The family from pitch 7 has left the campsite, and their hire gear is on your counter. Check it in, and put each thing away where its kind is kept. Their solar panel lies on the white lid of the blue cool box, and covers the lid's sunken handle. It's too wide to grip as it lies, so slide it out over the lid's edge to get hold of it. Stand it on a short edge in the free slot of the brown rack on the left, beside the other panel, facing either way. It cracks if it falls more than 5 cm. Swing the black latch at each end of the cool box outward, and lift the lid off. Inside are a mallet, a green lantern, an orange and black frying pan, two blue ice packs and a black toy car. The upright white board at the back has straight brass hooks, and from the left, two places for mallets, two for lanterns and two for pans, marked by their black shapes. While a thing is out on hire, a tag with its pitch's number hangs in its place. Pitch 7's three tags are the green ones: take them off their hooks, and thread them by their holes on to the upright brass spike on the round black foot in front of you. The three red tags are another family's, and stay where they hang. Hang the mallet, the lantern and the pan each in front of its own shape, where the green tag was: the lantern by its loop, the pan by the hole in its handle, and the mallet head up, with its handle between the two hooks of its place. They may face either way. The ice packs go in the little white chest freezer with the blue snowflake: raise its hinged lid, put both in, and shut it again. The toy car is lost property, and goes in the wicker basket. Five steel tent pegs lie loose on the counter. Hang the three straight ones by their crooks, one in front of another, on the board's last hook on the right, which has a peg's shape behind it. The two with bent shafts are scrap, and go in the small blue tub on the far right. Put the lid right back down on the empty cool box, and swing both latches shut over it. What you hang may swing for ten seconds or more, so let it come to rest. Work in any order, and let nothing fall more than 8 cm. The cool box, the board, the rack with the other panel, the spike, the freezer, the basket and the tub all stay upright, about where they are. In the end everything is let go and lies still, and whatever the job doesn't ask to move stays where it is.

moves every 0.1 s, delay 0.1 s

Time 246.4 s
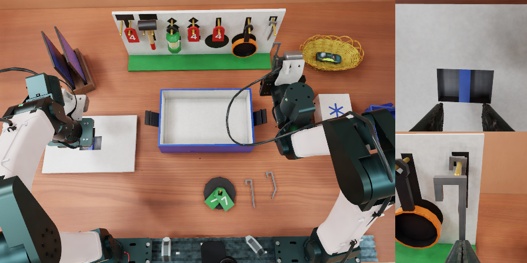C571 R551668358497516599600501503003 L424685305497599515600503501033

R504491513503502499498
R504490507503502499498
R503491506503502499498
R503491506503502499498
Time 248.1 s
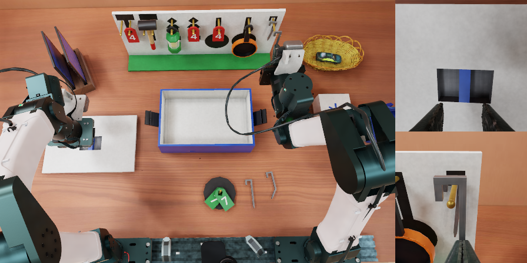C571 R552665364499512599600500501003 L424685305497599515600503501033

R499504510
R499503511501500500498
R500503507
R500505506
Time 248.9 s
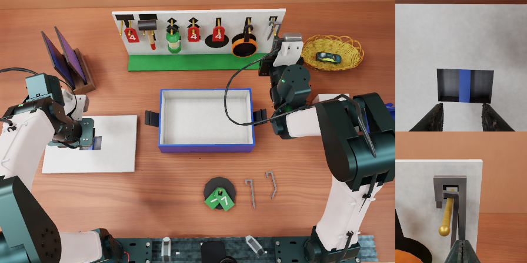C571 R552665370500509600600501500003 L424685305497599515600503501033

R498508507
R498507504
R499506501
R499505500
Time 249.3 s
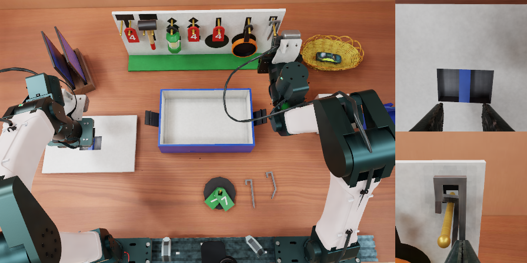C571 R552665372501508600600501499003 L424685305497599515600503501033

R499506500
R499506500
R499505500
R499503500
hold
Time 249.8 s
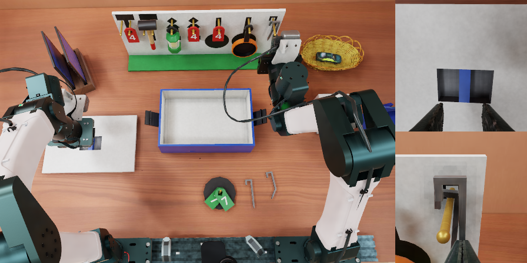C571 R552666372501509600600501499003 L424685305497599515600503501033

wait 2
R497503499
R496506499499499500498
R496506499
R497506499
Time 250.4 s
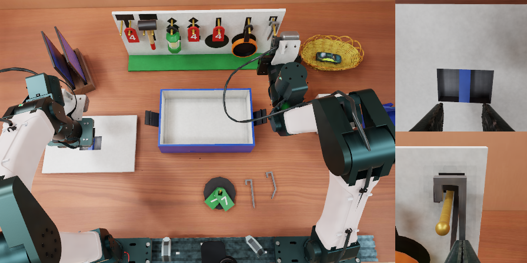C571 R552668372501511599600500499003 L424685305497599515600503501033

R498506499499499499498
R498505499
R498502499
R498502499
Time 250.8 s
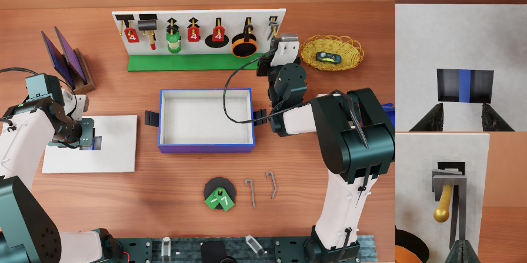C571 R551669372501512599600500499003 L424685305497599515600503501033

R498502499
R498502498
R498502499
R498502499
R498502499
R498502499
R499502499
R499502499
R499502499
R499501499
R499502499
R499501499
R499501499499500500528
R499501499499500500528
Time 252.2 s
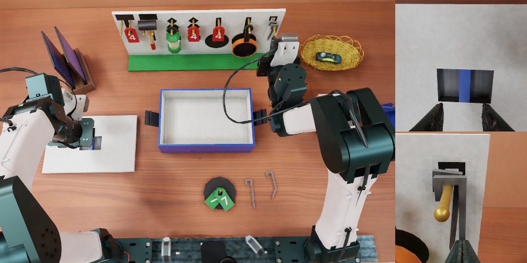C571 R551669372501511599600500499008 L424685305497599515600503501033

R499501499500500500517
hold
hold
hold
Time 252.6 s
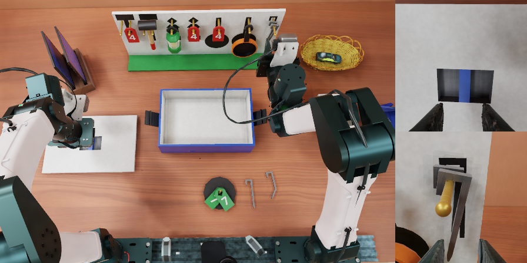C571 R551670372501512599600500500030 L424685305497599515600503501033

hold
hold
R500498500
R500498500
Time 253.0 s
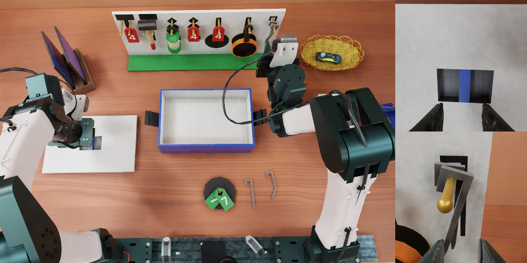C571 R551670372500512599600500500030 L424685305497599515600503501033

R500498500
R500498500
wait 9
R500499492
R500500485
R500498478
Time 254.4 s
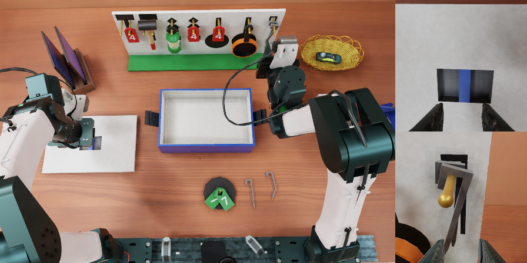C571 R551671370500512599600500500030 L424685305497599515600503501033

R501491475
R502483467501501501500
R502478460501501501500
R502481447492500501500
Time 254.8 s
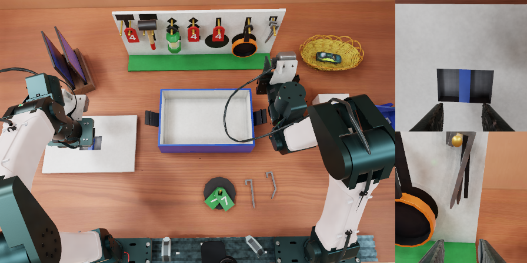C571 R551674359499517599600498502030 L424685305497599515600503501033

R503486438483499500500
R503487432478498501500
R502484433478498503500
R500487433477498504500
